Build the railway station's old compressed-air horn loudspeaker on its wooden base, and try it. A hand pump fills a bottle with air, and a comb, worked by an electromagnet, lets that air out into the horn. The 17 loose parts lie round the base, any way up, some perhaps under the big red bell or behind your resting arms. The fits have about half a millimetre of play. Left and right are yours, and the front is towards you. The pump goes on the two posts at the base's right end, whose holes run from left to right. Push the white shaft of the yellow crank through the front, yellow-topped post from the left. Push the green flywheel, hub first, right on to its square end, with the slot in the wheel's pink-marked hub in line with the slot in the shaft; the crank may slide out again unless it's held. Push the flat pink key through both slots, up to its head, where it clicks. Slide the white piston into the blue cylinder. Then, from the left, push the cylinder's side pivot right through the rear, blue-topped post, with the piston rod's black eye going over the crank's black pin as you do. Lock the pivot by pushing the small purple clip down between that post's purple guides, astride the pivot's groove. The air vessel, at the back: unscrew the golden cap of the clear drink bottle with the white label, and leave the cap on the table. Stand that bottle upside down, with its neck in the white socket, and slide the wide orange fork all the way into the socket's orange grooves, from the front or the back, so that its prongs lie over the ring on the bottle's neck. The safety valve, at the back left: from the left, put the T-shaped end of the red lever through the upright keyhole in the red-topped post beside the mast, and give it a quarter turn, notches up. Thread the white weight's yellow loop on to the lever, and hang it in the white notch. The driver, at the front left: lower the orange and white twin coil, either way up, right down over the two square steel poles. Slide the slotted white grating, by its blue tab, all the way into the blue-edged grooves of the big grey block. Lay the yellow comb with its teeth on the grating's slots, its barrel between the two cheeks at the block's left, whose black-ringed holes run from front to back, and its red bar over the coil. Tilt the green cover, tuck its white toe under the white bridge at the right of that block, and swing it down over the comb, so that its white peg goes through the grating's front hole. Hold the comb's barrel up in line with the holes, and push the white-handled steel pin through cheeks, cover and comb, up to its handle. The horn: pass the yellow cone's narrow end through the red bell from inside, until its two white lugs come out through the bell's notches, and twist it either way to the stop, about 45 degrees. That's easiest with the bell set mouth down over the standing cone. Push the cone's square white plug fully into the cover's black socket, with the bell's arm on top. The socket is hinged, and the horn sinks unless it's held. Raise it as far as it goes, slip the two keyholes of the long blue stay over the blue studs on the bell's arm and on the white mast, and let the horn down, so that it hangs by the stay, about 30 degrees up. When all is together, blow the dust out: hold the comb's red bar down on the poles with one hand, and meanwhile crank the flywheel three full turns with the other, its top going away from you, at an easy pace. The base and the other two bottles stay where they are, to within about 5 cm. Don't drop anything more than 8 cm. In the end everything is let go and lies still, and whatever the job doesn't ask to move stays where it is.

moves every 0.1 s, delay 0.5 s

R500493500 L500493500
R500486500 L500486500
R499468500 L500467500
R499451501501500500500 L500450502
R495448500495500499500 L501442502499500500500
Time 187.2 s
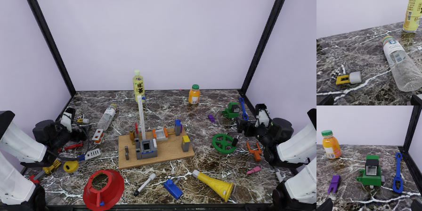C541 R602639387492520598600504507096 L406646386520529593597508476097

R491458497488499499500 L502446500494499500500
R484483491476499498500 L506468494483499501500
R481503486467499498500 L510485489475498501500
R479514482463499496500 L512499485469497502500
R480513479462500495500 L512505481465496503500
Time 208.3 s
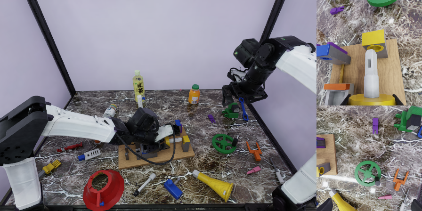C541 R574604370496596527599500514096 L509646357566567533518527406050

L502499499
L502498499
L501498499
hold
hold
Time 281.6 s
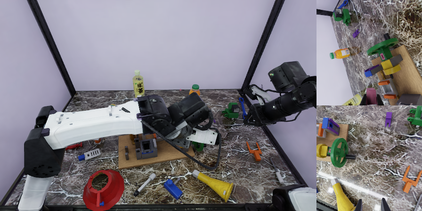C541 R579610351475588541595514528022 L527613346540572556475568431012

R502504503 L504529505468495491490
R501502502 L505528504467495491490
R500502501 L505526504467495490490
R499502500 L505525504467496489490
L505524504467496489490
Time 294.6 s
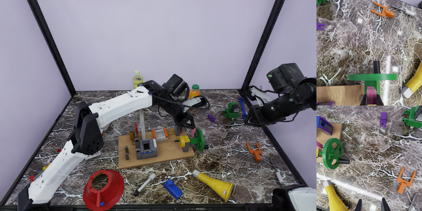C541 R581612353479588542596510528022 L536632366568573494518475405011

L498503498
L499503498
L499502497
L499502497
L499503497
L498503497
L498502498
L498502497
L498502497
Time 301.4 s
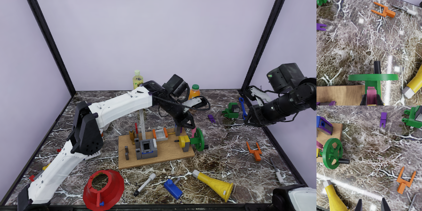C541 R581612353479588542596510528022 L537632366567574495518477404011

L498512494497500503490
L498512494497500503490
L498512494497500503490
L497511496497500503490
L497510498497500502490
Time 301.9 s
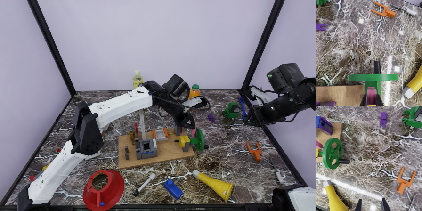C541 R581612353479588542596510528022 L537632366567574495518477404011

L497506499
L497504500498500501490
L497501502499499501490
L497498504
L497497504500499500490
L497496504
L497496503498500500490
L497496502496500501490
L497497502496500502490
L496499501497500501490
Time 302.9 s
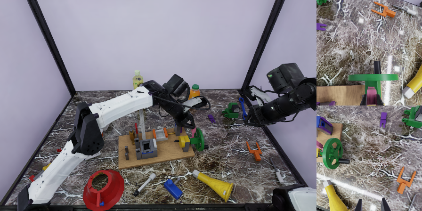C541 R581612353479588542596510528022 L537632366567574495518477404011

L494499500497500501490
L495499501
L496498501
L496498501
L496498501
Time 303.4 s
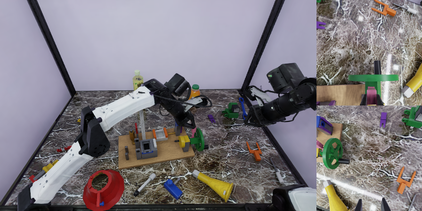C541 R581612353479588542596510528022 L537632366565575494519476405011

L496498501
L496498500
L497498499
L498498498
L498499498
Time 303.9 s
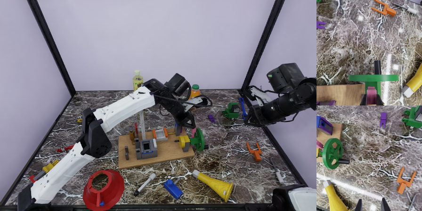C541 R581612353479588542596510528022 L537632366565576494519476405011

L498498498
L501495501
L502491503502500497490
L502491503502499497490
L502491503502499497490
L501490503502499498490
L500488503502500499490
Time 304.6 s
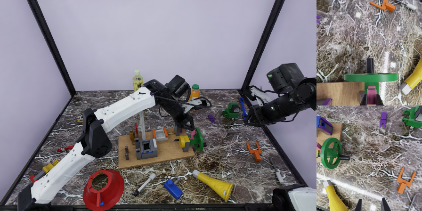C541 R581612353479588542596510528022 L536634365564577490518473406011

L498486503501500501490
L499486500502500500490
L499486497504501500490
L498487497506501499490
L497488496508501499490
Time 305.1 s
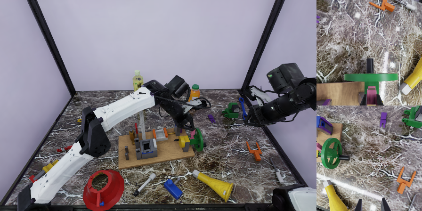C541 R581612353479588542596510528022 L536635365564576490518472406011

L497488496507501498490
L497490497506500498490
L496489499506499498490
L497490500504500500490
L498490499503500500490
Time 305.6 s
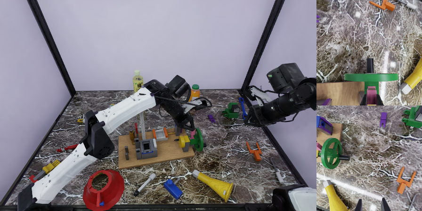C541 R581612353479588542596510528022 L536634365563577490518473406011

L497490499503500500490
L498490499503500500490
L498490498503500500490
L498490499503500500490
L497490500
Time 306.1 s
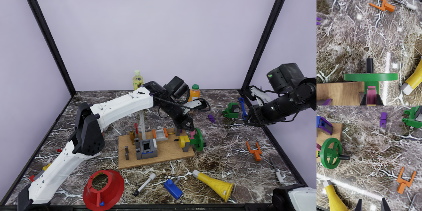C541 R581612353479588542596510528022 L536634364565576492518475405011

L497491500
L498491499
L498491499
L498491499
L498492499
L498492499
L499493499
